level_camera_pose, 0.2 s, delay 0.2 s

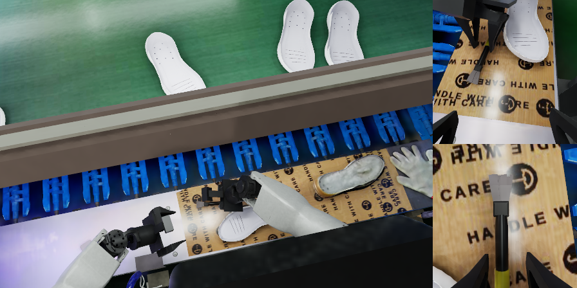R 15 1151 219, -42 91 -2, -5 0 100, 35. L -121 1066 121, 74 62 27, 34 1 -94, 89. Camera 793, 0 94 35, 100 0 0
R504788305458591498495500600035 L470766280574562527534501406089

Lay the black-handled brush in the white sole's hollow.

R502789304457590498493499600036 L470766280574562528534501406090
